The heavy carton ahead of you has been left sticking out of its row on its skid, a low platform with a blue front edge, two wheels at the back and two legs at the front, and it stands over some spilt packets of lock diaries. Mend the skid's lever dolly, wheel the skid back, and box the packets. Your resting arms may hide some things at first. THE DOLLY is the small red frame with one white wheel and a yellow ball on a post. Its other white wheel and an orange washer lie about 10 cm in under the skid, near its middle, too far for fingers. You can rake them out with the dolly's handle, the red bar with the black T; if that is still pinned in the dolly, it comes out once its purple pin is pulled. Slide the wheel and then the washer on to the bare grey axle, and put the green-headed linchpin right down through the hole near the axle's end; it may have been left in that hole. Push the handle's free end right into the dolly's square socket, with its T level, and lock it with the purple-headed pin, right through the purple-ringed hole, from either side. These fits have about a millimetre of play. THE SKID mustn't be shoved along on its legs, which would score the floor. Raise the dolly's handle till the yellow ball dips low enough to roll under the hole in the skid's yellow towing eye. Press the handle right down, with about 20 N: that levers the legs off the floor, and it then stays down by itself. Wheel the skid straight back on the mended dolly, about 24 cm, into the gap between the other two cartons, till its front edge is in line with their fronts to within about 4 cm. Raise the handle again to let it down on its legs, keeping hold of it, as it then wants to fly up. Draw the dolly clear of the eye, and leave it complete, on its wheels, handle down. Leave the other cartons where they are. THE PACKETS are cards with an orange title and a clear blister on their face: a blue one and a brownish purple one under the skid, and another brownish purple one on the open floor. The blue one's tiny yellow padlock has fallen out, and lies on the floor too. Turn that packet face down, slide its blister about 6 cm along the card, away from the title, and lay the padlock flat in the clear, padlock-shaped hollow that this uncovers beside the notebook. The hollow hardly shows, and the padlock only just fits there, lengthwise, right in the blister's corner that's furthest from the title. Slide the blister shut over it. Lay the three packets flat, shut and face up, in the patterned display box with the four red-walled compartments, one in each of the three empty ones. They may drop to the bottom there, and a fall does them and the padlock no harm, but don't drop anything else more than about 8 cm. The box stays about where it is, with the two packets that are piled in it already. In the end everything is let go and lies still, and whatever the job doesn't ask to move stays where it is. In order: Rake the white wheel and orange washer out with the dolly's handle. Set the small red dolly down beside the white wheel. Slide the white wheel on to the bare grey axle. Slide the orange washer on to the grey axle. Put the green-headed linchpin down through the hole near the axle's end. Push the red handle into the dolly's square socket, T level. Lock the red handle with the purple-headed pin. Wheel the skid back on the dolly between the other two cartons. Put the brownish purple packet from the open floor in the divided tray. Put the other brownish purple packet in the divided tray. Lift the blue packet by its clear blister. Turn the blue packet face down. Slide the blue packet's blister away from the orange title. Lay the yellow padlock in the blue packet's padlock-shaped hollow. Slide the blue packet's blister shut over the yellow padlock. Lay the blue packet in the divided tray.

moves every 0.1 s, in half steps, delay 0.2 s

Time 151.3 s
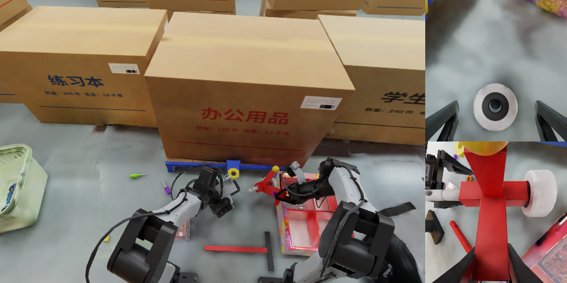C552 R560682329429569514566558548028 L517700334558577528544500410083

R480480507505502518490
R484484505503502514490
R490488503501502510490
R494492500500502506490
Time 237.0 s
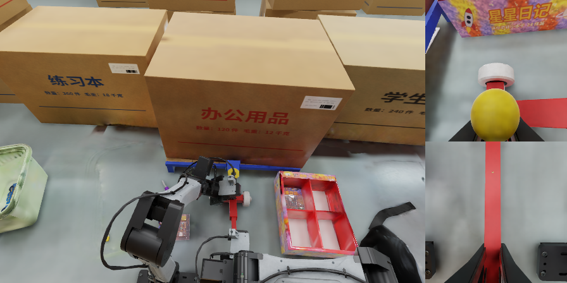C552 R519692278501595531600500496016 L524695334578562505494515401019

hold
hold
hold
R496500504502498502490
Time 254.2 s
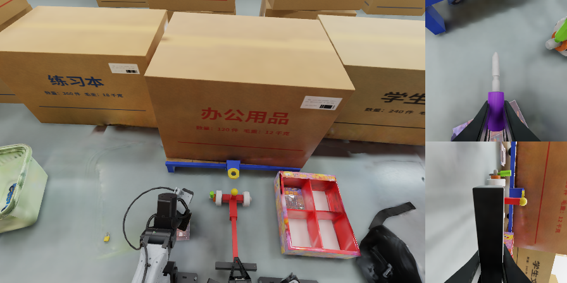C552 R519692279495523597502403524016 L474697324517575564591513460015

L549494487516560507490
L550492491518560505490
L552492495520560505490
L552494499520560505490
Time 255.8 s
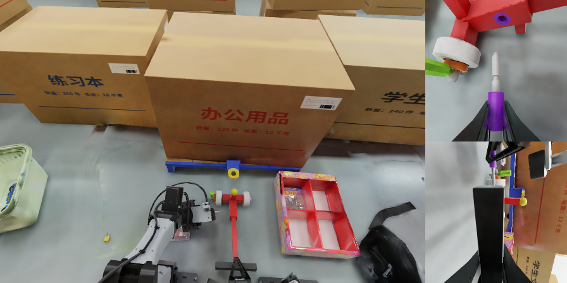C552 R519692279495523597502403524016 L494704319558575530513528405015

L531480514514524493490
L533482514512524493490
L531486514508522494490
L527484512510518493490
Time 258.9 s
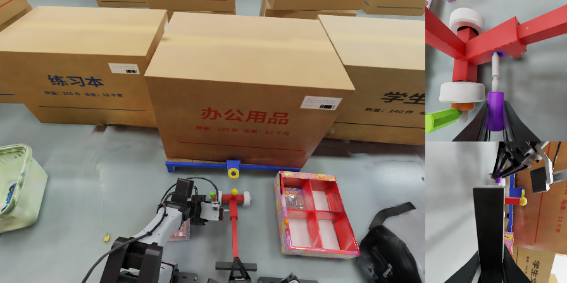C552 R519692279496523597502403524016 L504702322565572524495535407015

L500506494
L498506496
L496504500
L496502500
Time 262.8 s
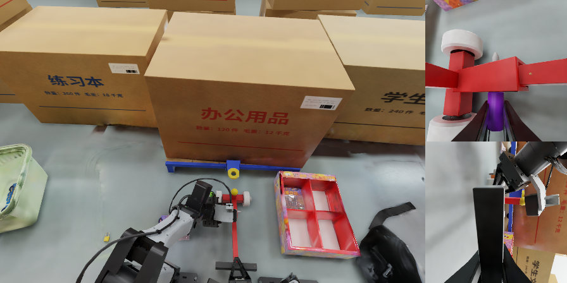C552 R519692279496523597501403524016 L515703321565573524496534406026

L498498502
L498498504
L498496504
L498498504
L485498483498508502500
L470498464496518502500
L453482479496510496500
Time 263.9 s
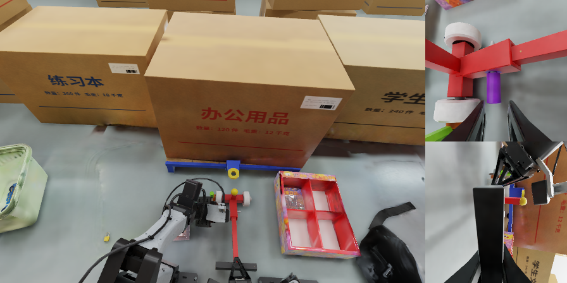C552 R519692279496523597501403524016 L507700321565572523496534406026

L465484540488490471510
R506488502495498486490 L465486542484490467500
R510478501488496475490 L465482544483490461500
R512476501488496473490 L470482536486492467500
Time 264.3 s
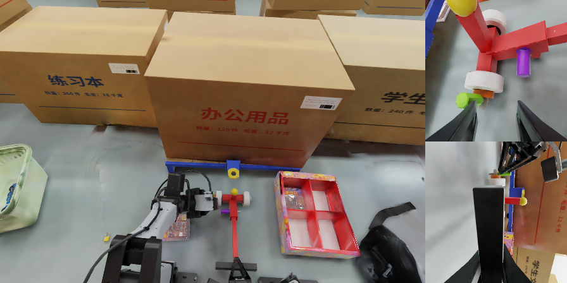C552 R519692279496524597501403524016 L500697329570566527507531405043

R516460499480494471490 L470482538486492465500
R522450499474492470490 L468480538483490461500
R522454499474494474490 L472486534484492465500
R518454501471496478490 L464486538482488465500
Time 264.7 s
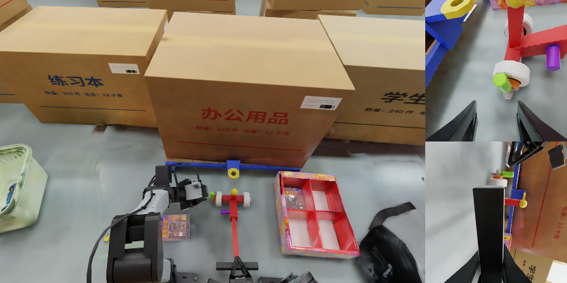C552 R520687279494533594492406533016 L493694339578555529520523405043

R514454501469496482490 L465486540482488463500
R512460499471496482490 L468488536482488465500
R510458503467492482490 L461490541480486465500
R505460508465490482490 L459488543480484463500
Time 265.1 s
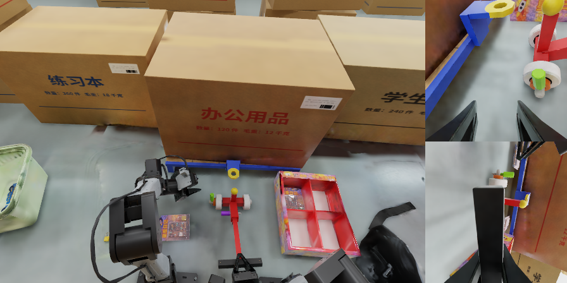C552 R521678279492547588491412547016 L485692348583545533529515406043

R502468506467490482490 L462492538482486467500
R499468510463484480490 L477498518484490475500
R493468514457480479490 L494502500489496485500
R489462523451478483490 L502502494491500489500
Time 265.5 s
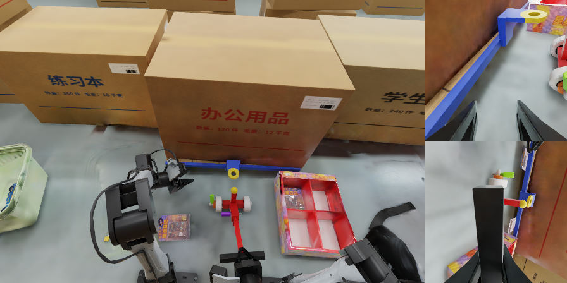C552 R521671282491559580490419559016 L479690355585537537537507407043

R489460521449476485490 L502504494491500491500
R489464523449476489490 L502506494491500491500
R490466525447478491490 L501508492491500491500
R492466531450482497490 L499508492492498493500
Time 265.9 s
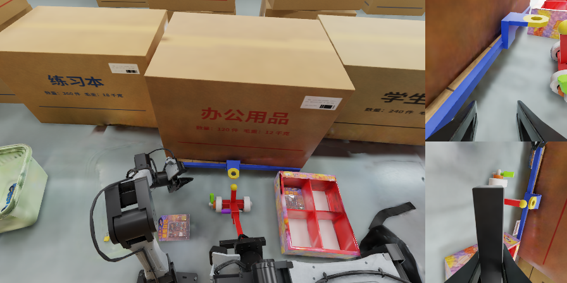C552 R521663289492572568491431572016 L479689355586536537537506407043

R494466534452488499490 L500504494494498494500
R492474537462490500490 L498502496
R492480535472492500490 L500504496
R494484528480492501490 L500504496
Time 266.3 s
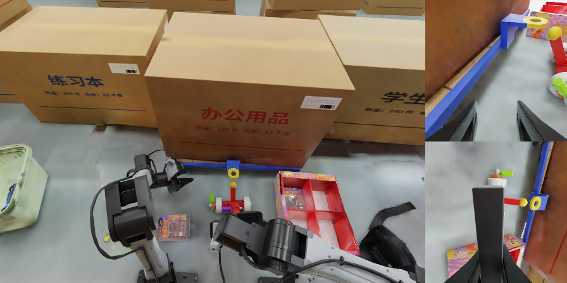C552 R521656299492585552495448585016 L479690355587535536538503407043

R495488516486492501490 L500504496
R495492516490494501490 L502504496
R497496516494496500490 L502504498
R497496520 L502504498
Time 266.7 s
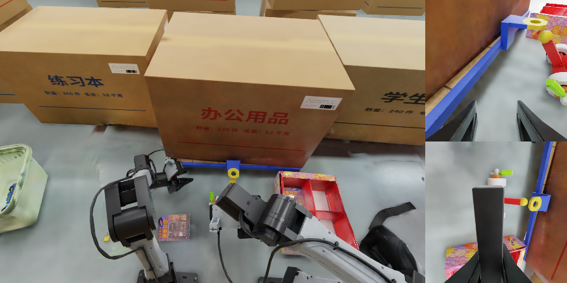C552 R521653305492589544496455589016 L479690355587534536538502408043

R497498520498498502490
R497498520
R497498520500500500490
R497498520
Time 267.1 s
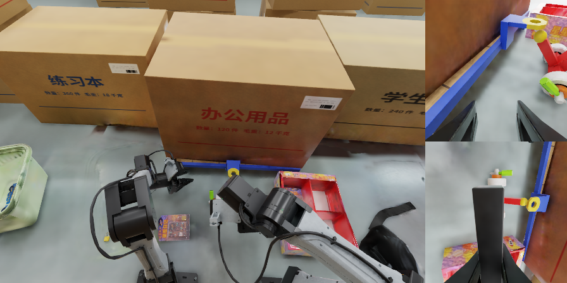C552 R521653308492590543496457590016 L479690355587534536538500408043

R497498520500502500490
R499498514
R499498508
R500498504
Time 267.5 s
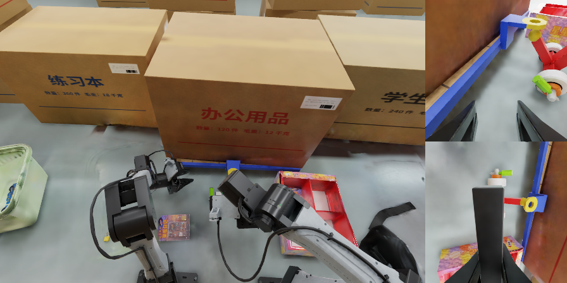C552 R521653310492590543498456590016 L479690354587534536538500408043

R500496504
R500496504
R500498504
R500498504
hold
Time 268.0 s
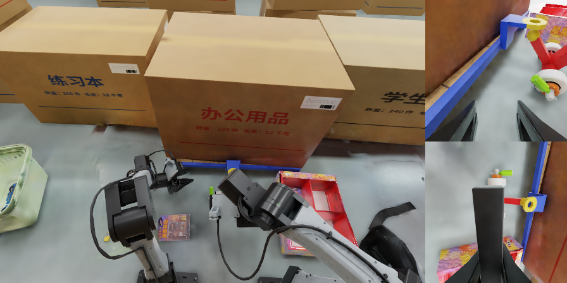C552 R521653311492590543498457590016 L479690354587534536538500408043

hold
hold
hold
hold
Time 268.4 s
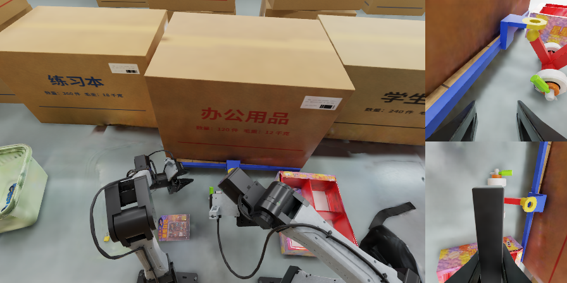C552 R521653311492590543498457590016 L479690354587534536538500408043

R498498500500510502490
R498498502500520504490
R492498503500522502490
R490498503500518502490
R488500503500514500490
R488500503500510500490
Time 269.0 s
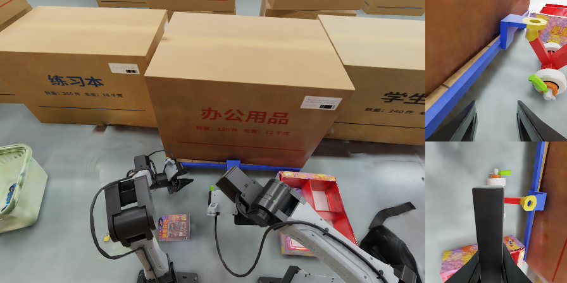C552 R520653312493590543503457590016 L479690354587534536538500408043

R492500501500508500490
R494500498
R496500496
R498500496
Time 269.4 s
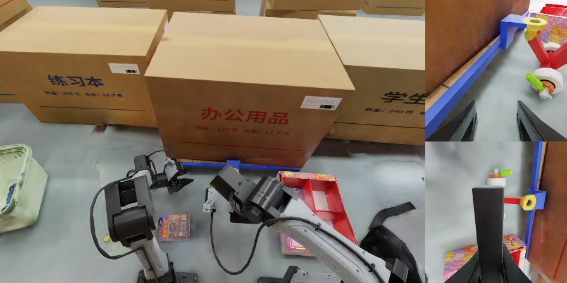C552 R519652313496590543507458590016 L479690354587534536538500408043

R498500496
R498500496
R498500496
hold
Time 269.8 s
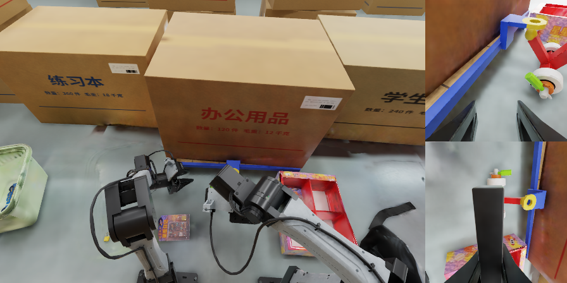C552 R518653312496590543508458590016 L479690354587534536538500408043

hold
hold
hold
hold
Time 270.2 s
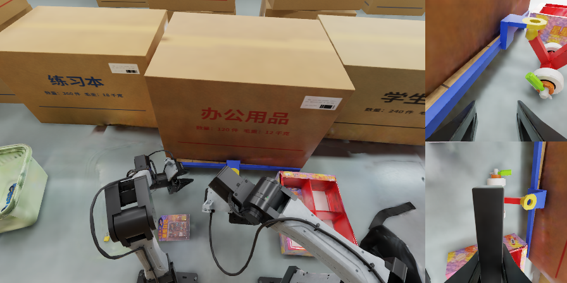C552 R518653312496590543508458590016 L479690354587534536538500408043

R498500504514508501490
R499500508528516504490
R498510500542520505490
R502516494551522509490
R501522488553520509490
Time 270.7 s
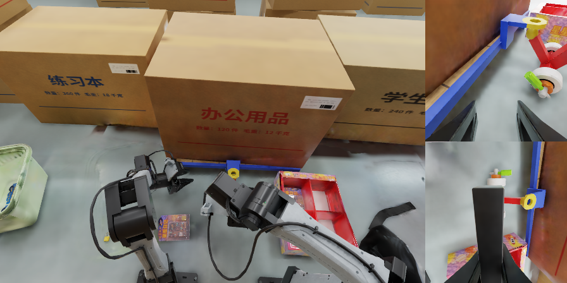C552 R517654311498588547509453588016 L479690354587535536538500408043

R499524486553516511490
R499528490553516511490
R495536488549516513490
R489542491547518517490
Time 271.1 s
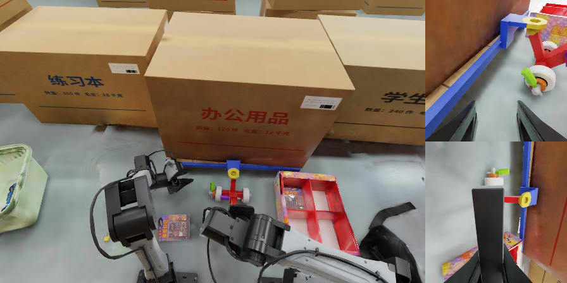C552 R518661304500574567507433574017 L479690354587535536538500408043

R491550491545516519490
R490556495545516521490
R488560499545514521490
R486564501541512519490
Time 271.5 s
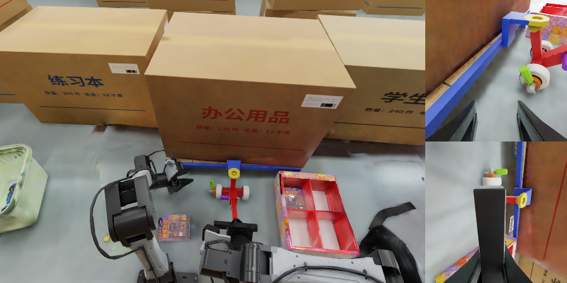C552 R517668300500560580505420560017 L479690354587535536538500408043

R486566501539508518490
R490564503533506516490
R492558503527506514490
R492548501521504513490
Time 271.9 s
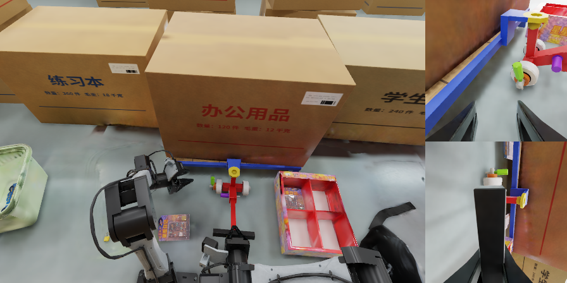C552 R517679298501542591503409542017 L479690354587535536538500408043

R492532501513504513490
R498526502511502511490
R500524502509502509490
R500526502508500505490
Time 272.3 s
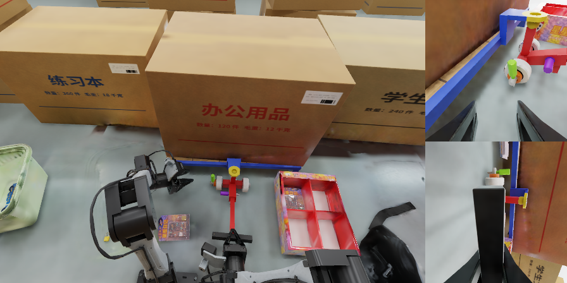C552 R516684298503535594503406535016 L479690354587535536538500408043

R500526502508500503490
R502524500508500501490
R502524500506500502490
R502524500506500500490
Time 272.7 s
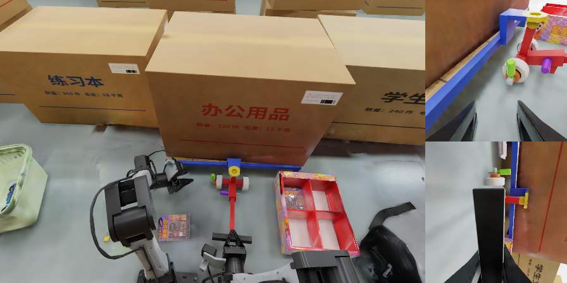C552 R516687299503530595503405530016 L479690354587535536538500408043

R504518500
R502512500
R504506500
R502506500
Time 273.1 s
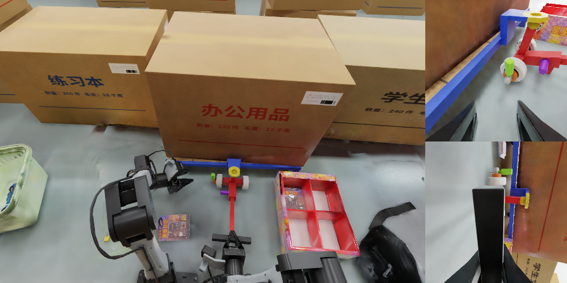C552 R517690299503528596501404528016 L479690354587535536538500408043

R502506500
R502506500
R502506500
R502504500
hold
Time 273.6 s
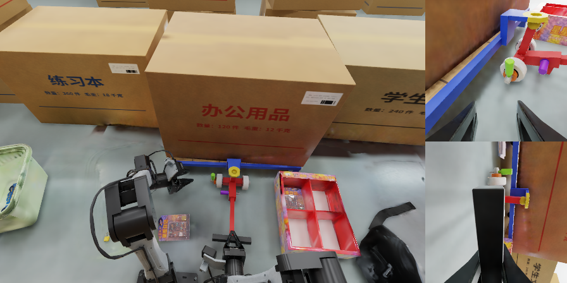C552 R517690299503527596502404527016 L479690354587535536538500408043

hold
hold
R500496502494494492490
R500490504489490483490
R502484506489492491490
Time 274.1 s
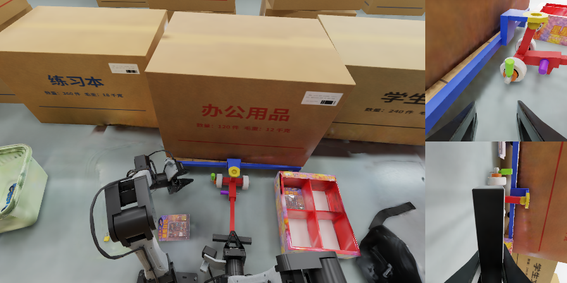C552 R517690299502527596501404527016 L479690354587535536538500408043

R501480508490494499490
R499484512496496498490
R497488514498498498490
R491490517
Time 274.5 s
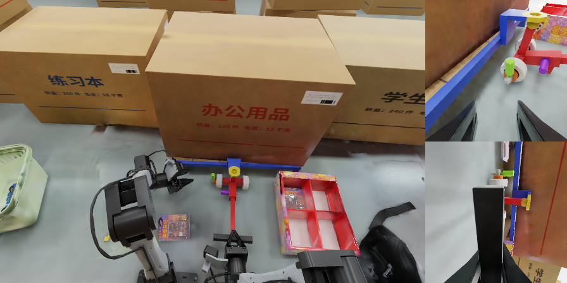C552 R518689299499532595501405532016 L479690354587535536538500408043

R489490519500496496490
R487490523
R486488525502494496490
R484486527502494498490
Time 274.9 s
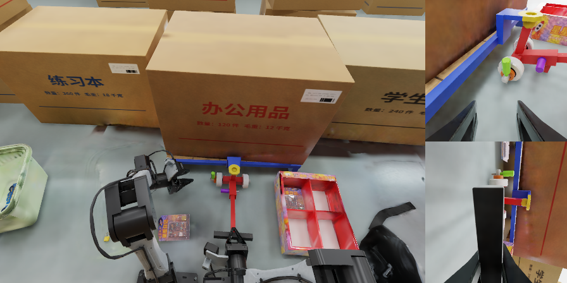C552 R518688302499532595500405532016 L479690354587535536538500408043

R482486529502494498490
R480484533502494498490
R478482537502494500490
R479480541502492502490
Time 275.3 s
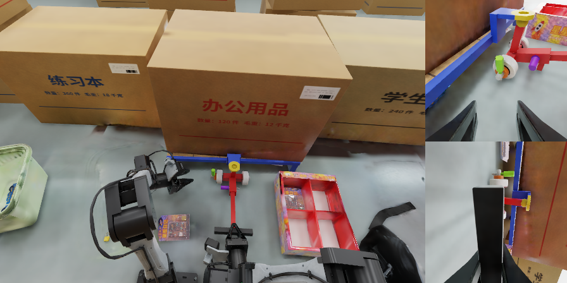C552 R518689306499532595499405532016 L479690354587535536538500408043

R479478543502492504490
R481476545502492504490
R481476547502492506490
R483478547502492506490
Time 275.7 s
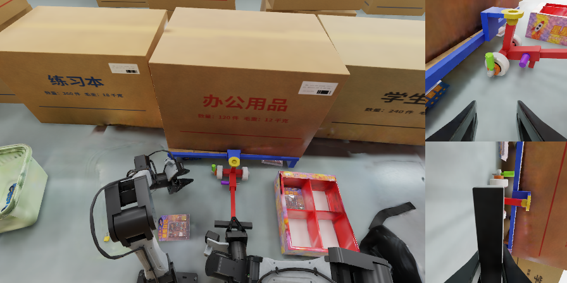C552 R518689311499532595498405532016 L479690354587535536538500408043

R483478549504492506490
R485480549504492506490
R485480549504494504490
R485480549504494504490
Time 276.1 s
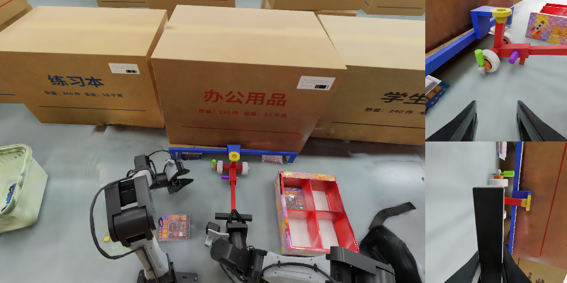C552 R519688317498532595500405532016 L479690354587535536538500408043

R487482549504494504490
R487482551504494502490
R489484551504494502490
R489484551504494502490
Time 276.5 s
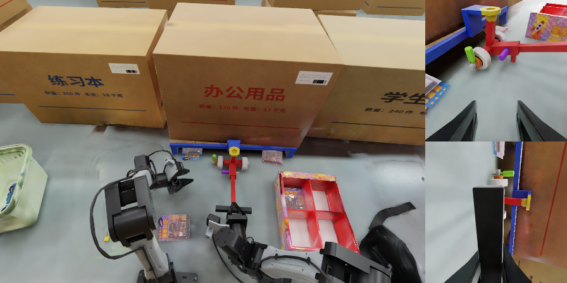C552 R520688325498532595501405532016 L479690354587535536538500408043

R489484553504494502490
R489484553
R489484555
R492484557502496500490
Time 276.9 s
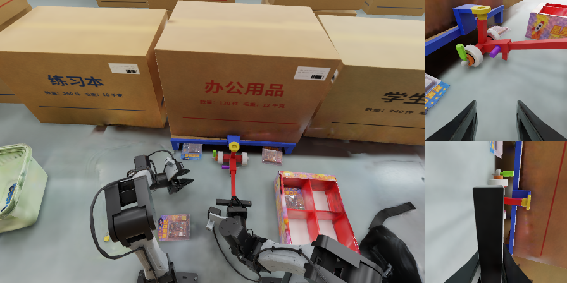C552 R520689331498532595501405532016 L479690354587535536538500408043

R492484557
R494486557
R493486555
R495488554
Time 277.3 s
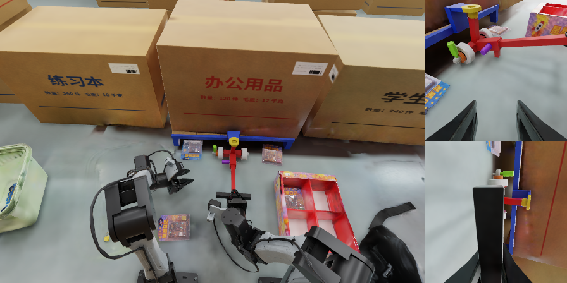C552 R520689337498532595501405532016 L479690354587535536538500408043

R495488554
R495488554502498500490
R496488556
R498490556
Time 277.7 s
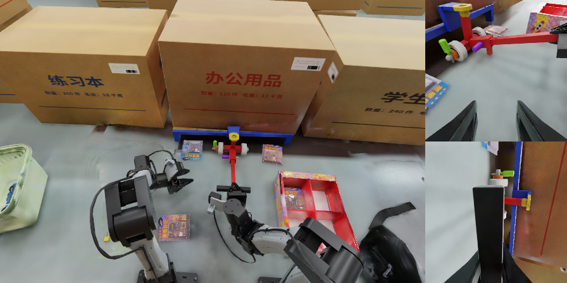C552 R521688345498532595501405532016 L479690354587535536538500408043

R500490556
R499490554502500500490
R501490550
R501492540
